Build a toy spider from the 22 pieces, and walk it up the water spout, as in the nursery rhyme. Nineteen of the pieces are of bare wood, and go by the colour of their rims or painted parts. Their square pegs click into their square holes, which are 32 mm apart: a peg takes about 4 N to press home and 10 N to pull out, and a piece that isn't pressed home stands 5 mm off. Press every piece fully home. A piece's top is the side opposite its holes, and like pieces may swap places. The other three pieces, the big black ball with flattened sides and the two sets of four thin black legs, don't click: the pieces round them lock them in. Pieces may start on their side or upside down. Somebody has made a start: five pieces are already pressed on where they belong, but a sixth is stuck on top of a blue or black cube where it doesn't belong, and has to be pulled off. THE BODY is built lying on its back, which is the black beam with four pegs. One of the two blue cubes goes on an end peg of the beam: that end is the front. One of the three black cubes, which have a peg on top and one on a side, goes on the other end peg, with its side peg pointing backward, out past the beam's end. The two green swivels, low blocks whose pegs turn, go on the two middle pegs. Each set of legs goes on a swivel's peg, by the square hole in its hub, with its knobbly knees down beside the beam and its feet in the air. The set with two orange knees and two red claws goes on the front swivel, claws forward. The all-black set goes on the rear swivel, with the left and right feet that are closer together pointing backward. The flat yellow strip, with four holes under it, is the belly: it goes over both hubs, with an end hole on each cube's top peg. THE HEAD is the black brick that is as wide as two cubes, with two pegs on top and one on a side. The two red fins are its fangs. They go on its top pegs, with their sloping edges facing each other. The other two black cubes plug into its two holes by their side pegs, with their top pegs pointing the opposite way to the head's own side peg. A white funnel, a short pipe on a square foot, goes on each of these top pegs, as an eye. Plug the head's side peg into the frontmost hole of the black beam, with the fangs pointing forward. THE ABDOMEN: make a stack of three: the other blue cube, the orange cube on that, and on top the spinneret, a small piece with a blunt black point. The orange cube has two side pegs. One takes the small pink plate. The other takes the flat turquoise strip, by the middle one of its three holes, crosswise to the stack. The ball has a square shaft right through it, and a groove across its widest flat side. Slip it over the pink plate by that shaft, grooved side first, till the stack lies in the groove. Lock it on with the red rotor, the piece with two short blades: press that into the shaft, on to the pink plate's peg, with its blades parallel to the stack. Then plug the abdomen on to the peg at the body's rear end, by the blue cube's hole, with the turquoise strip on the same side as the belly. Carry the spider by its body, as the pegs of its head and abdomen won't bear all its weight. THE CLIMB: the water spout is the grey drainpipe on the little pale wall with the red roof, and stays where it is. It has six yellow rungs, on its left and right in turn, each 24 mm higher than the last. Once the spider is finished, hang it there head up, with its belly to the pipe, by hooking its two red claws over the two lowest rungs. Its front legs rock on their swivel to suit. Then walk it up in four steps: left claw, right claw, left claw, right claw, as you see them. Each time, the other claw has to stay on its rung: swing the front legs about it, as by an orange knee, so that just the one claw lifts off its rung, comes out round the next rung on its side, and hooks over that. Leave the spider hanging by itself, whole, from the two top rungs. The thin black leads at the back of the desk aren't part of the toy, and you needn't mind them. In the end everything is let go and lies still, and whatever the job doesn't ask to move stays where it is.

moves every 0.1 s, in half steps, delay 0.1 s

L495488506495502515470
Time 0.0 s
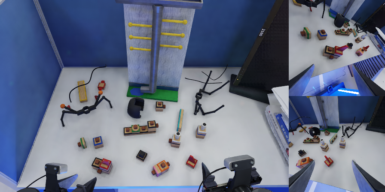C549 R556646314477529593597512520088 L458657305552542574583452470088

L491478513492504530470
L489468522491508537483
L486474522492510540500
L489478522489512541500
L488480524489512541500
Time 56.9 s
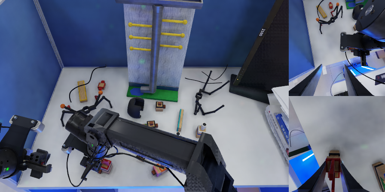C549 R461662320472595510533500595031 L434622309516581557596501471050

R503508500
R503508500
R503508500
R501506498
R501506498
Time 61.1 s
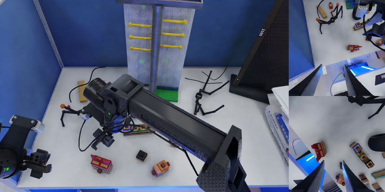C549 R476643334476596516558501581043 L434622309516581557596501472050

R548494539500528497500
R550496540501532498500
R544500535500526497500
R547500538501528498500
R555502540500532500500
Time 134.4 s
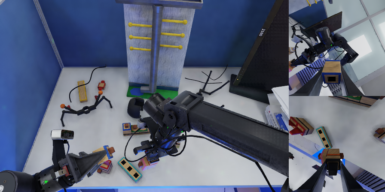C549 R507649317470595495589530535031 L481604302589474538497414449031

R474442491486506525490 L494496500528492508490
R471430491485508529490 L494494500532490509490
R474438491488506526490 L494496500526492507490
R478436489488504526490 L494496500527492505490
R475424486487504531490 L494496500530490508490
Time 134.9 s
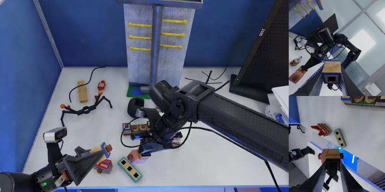C549 R500636316450586488582551524031 L480602302588469537505429430031

R478428489488504529490 L496496499528492508490
R479424487488504529490 L493496499528492508490
R481418486484502531490 L493496499530490508490
R483420486486502528490 L494496500526490507490
R486418483488500529490 L494498500526490507490
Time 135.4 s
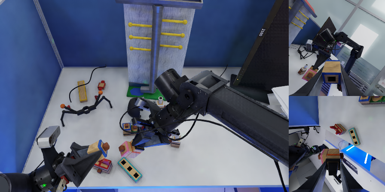C549 R496623315434573483572568516031 L479601302587466536513446417031

R487412481487500531490 L494498500528490508490
R489412482487498531490 L494498498528490508490
R493410481487498531490 L494498498528490508490
R497410476484496531490 L493500499530488508490
R497410476487496531490 L494500500528488508490
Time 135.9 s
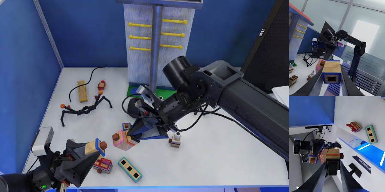C549 R493607313421557478557582507031 L478599302586462534521465409031

R501420477488494526490 L494498500526490507490
R503430479492494522490 L494500500523490507490
R504440480491496519490 L496498499522490506490
R504450483494496516490 L497500497517492504490
R503460487497496513490 L503500503512494505490
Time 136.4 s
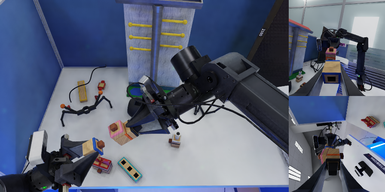C549 R493595311414543473544590501031 L477598302585460533529485406031

R502472489499496510490 L510498506506496502490
R504478490499498507490 L513496509504496501490
R504480490500498506490 L512496510
R502480491500498506490 L511498512502496501490
R502482491500498506490 L511498512
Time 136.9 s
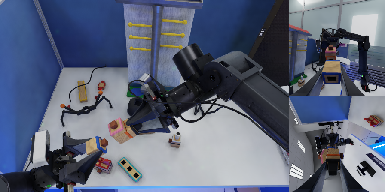C549 R493593310413541472542591500031 L479597303585459532531491405031

R502484491 L508500509502496501490
R501490496 L505502507
R500496497 L500504506
L499502504
L499500504
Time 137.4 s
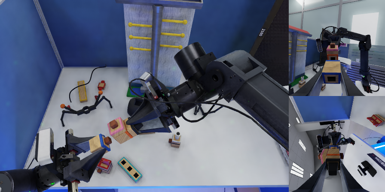C549 R493590309412539472540592501031 L481597303585459532532493405031

L499500504
hold
hold
hold
hold
hold
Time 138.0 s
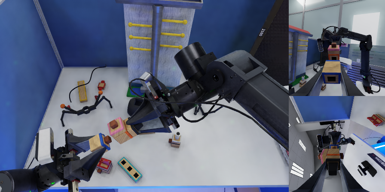C549 R493590309412539472540592501031 L480597304585459533533493406031

L506498502499500502490
L512496505499502502490
L509498505
L507498504
L507498504
L506498502
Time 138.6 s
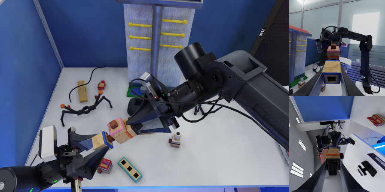C549 R493590309412539472540592501031 L482596305586460532532492406031

hold
L502500501
hold
L502500501
L503500503
L503498500
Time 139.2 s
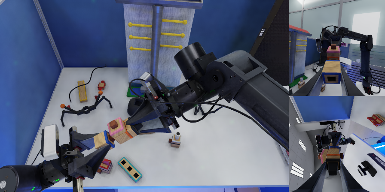C549 R493590309412539472540592501031 L483596305586460532532492406031

L503498500
hold
L502498501
hold
L503498503
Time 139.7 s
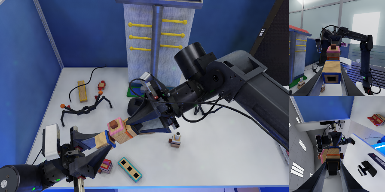C549 R493590309412538471540592501031 L484595305586460532532492406031

L506496502
L507496504
L506498502
hold
hold
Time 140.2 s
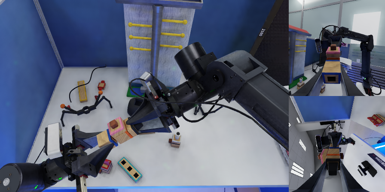C549 R493590309412538472540592501031 L485595306586460533532492406031

hold
L506494502
R497504497 L510492504
R495506496498498499490 L509492502
R494506495 L504494501
R492506493 L503494500
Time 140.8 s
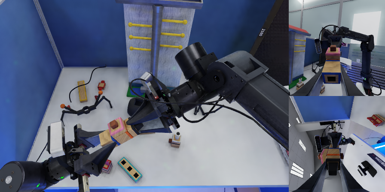C549 R493590309412539472540592501031 L486595306586460532532492406031

R491508495497496500490 L503492500
R491508495 L502492501
R491508495 L502492501
R491508495 L502492501
R491508495 L502492501
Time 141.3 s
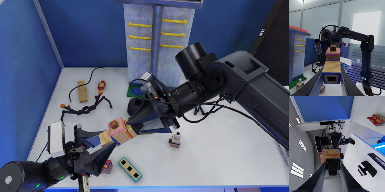C549 R494590309412539472540592501031 L486594306586461532532492406031

R493506496 L502494501
R496502499500498500490 L500496503
R497500500 L499498502
R499498502 L497498500
hold
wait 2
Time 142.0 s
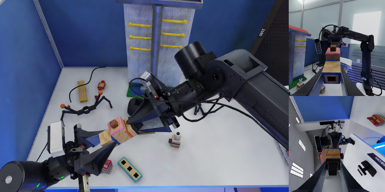C549 R493590309412539472540592501031 L486594306586460533532492406031

hold
hold
hold
L498498499502500501518
L498500499502500501518
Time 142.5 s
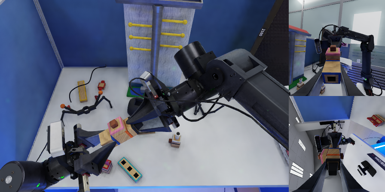C549 R493590309412539471540592501031 L486594306586460533532492406032

L484508491500500500524
L466520487499500502512
L470534492493500508506
L480546501488500511500
L507560517480498520500
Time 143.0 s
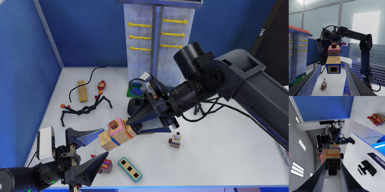C549 R493590309413539471540591501031 L481597304586461533533493406057

L526566525478498526500
L534570524480496530500
L533572523481496531500
R514480502501504498490 L532576515481496534500
R529460504501504496490 L530578508481498537500
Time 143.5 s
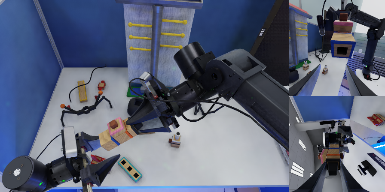C549 R493590309412539471540592501031 L486611308591484538536486408057

R547474506496508486490 L527582499484500539500
R556504509490510478490 L524582494486504541500
R555544513485512471490 L518576489489504538500
R551564515485512471490 L512566484490506533500
R544568514487512473490 L507554485492506528500
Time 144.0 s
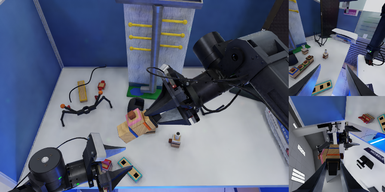C549 R504588312415546476549587493031 L492627307592514537539486409057

R539568507488508474490 L504550483493506526500
R537572503490506475490 L503550479495506527500
R538576501490506475490 L501550477495508527500
R526550501496502483490 L499534486497506519500
R515550497502498486490 L507528492497504513500
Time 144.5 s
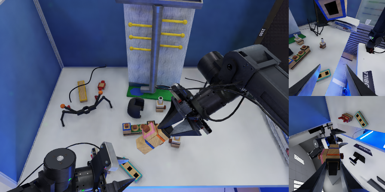C549 R512604314422558475563576481031 L493638303589533531536490407057

R509566492503494484490 L515526495498504511500
R511582494503492479490 L520530496498504511500
R508552497505494485490 L511520496498502509500
R497552495509490489490 L504506498
R486566488513484488490
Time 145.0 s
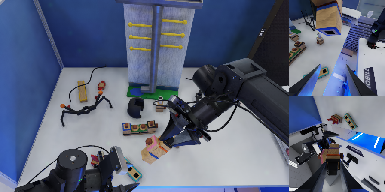C549 R514616313429565474570570485031 L496643302587540528535490407057

R483578486517482486490
R482574487519482490490 L498504499
R481564489519484493490 L498504499
R482550490518484494490
R487540494515488495490
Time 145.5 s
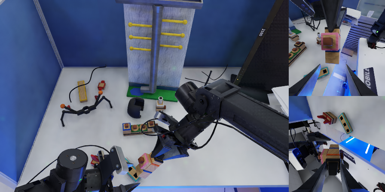C549 R509632308437572472574567504031 L496643302587541528535491407057

R491534495512490492490
R495530493509492492490
R497528495508494494490
R498526496507496495490
R498522496507496495490
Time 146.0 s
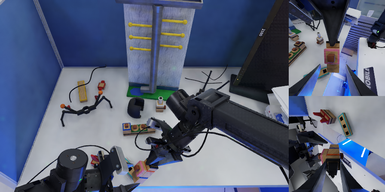C549 R506638307439575473575565514031 L496643302587541528535491407057

R500520497507496495490
R500518497507496495490
R501516496505496494490
R503512497504498495490
R506508500
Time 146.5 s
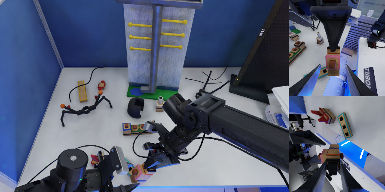C549 R504641305441576474574564518031 L496643302587541528535491407057

R504506501
R504504501
R504506501
R506506500
R506504500
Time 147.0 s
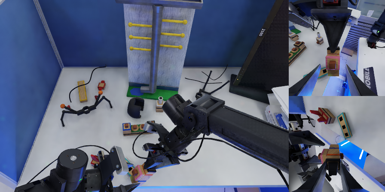C549 R505642306441577474575564519031 L496643302587541528534491407057

hold
hold
hold
L513506503
L523510507502502501500
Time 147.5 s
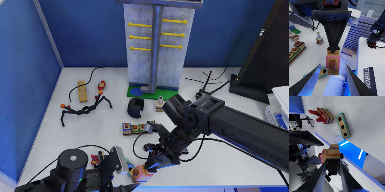C549 R505642306442577475575563519031 L497644302587542527534490406057

L521506510
L516500512
L516502512
L516504509
L513502509
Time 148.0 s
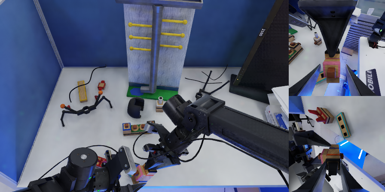C549 R505642305442577475575563519031 L501646303587542526533491406057

L509498508
L509498508
L512502508
L512504508
L508500507
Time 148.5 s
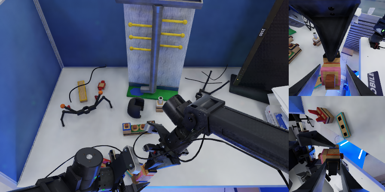C549 R505642305442577475575563519031 L504647304587542526533491406057

L503496505
L502496504501498498460
L500496503501498498460
L500498503501498498460
L500496503501498498470
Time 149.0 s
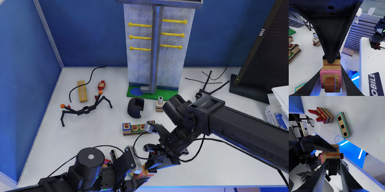C549 R505642305442577474575563519031 L504647304587542526533492406031

L499496504501498498470
L499498504500498500470
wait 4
R497498500500500500528
R496498502500500503528
R509482508500500503522
R522464511 L501498496
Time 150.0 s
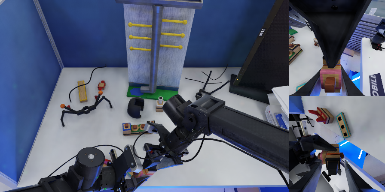C549 R505642306442577475575563519055 L504647305586542528535492407031

R541454517506500500500 L501500496
R554456517513502498500
R543472511511502496500 L501502496
R548482512519502493500
R561484515528504492500
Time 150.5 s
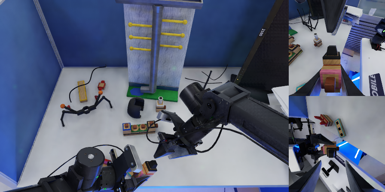C549 R515633310441579483576561523057 L504647305586542528534492406031

R549488513522504493500
R551492512523506491500
R563492512528508489500
R549490513523506491500
R551492512525506490500 L500512513492494509490
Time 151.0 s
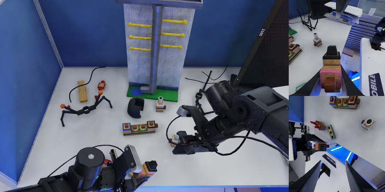C549 R528629313445584503580551530057 L504647305586542527534491406031

R563494510527508487500 L501526527485488521490
R549492511523506488500 L499524523487488518490
R549494508523506486500 L491528519485486521490
R563494507527510484500 L490530523482484527490
R550492506522508487500 L491522519487488521490
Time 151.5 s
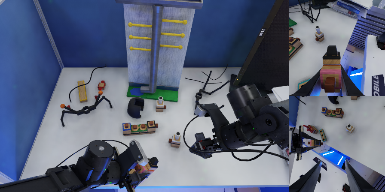C549 R540627314454586523586537534057 L505651309578555528541488410031

R550494506520508486500 L487524515486488522490
R564494502524510481500 L484528518482484527490
R548494502519508484500 L487520515489486519490
R547494501520508483500 L481522510488488524490
R561496497524512478500 L478524513485486529490
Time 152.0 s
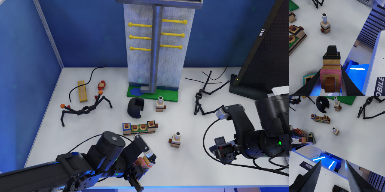C549 R553625314466585541592522533057 L503655313565570528551487415031

R576490494528516474500 L471524515484484534490
R571492495524516476500 L467524508484484534490
R548496496516510482500 L473518503489488525490
R523498501508504491500 L470514504489488528490
R509500505 L464512506487486534490
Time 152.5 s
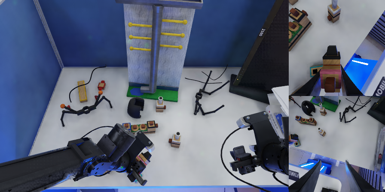C549 R566623311483580558596502526057 L499658316546585525561490421031

R503502505 L458510503487486536490
R500500506 L456510499487488534490
R500500506 L463506497488490529490
R502500507 L473510498493492520490
R502500504 L480516499497496513490
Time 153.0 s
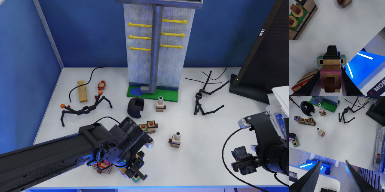C549 R567623311484580558597501526057 L493659316525595519567497426031

R500500503 L486520498498496509490
L487520500499496507490
L487520500499496507490
L489514501500498506490
L490508502
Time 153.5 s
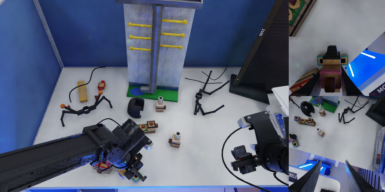C549 R567623312484579558597501526057 L491663316521596518568499427031

L490506502
L490506502
L492506501
L492506501
L492504501
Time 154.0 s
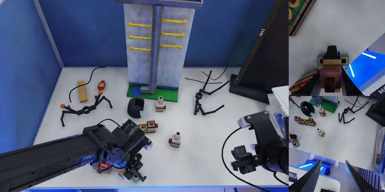C549 R567623312484579558597501526057 L491663316520596519569500427031

L496502499
hold
hold
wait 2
L498502499499500502490
L498504499497500503490
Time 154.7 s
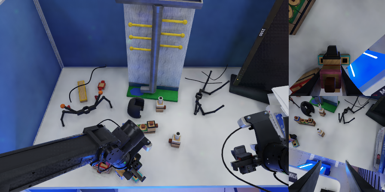C549 R567623312484579558597501526057 L490663316519596518569500427031

L500504500
L502504501
hold
L502502501
L502502501
L502504501
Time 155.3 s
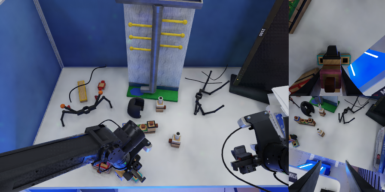C549 R567623312484579558597501526057 L490665316518597517569500427031

L502506501
L502506501
L500510500
L498512499499500502490
L498518499
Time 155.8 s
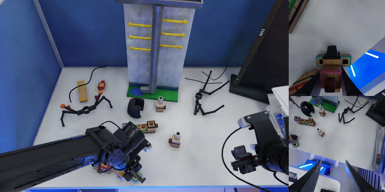C549 R567623312484579558597501526057 L490666316518597517569500427031

L497522497497500500490
L494526495495500503490
L491524489493500505490
L486526485492500506490
L483532483489500509490
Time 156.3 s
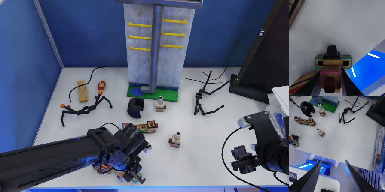C549 R567623312484579558597501526057 L490668316517597517569500427031

L483530483492500509490
L483530483492500509490
L483530483491500508490
L483530483491500508490
L489522488493500505490
L494514495496500502490
L500508500500500500490
L506500505503500497490
L505502504
L505504504
L505504504
L505504504
L505504504
L505504504
L503502503
L503502503
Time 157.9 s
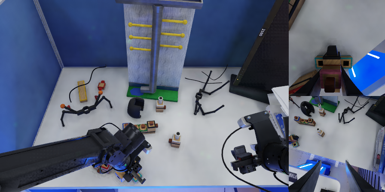C549 R567623312484579558597501526057 L490668316518597517569500427031

L503502503
L503502503
L503502503
L503502503
L503502503
R487508518498486496500 L503504503501500498518
R476516537495472493500 L503504503501500498518
R467522548494462492500 L498482499501500498540
R462522547495458493500 L491458492499500502540
R462524544498458496500 L490432494499500502528
R463524540498460496500 L490422496497498500510
